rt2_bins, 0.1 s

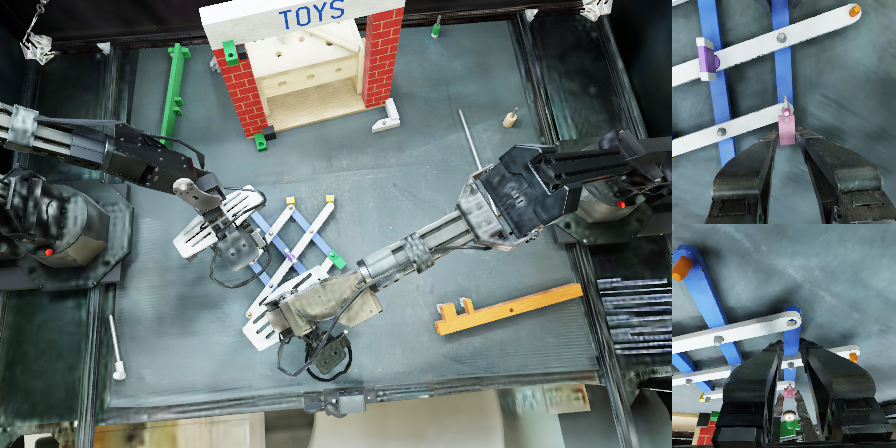R -148 106 20, 24 18 -95, -58 82 1, 13. L -55 170 27, -26 -18 -95, -57 82 0, 13. Camera -290 14 818, 32 -2 -95, -8 -100 -1

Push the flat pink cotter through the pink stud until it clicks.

0 127 128 127 127 128 128 220 128 128 128 128 128 128 255
